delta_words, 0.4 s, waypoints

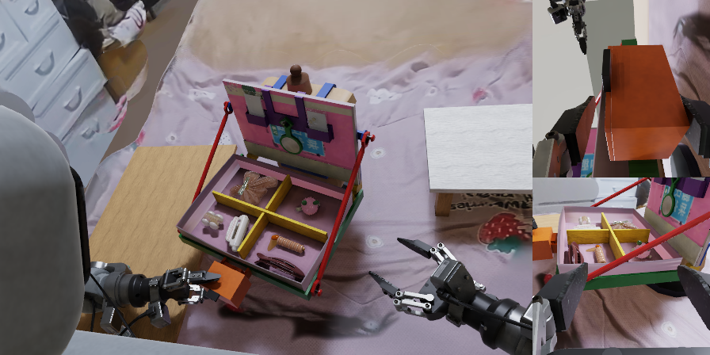R 65 618 339, -66 20 73, 72 -11 68, 75. L -255 730 382, 100 -1 -3, 1 100 1, 60. Camera 860, -16 74 66, 98 22 0

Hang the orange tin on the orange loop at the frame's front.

R right 0 tipaway 0 open 1 L left 39 tipleft 1 open 1
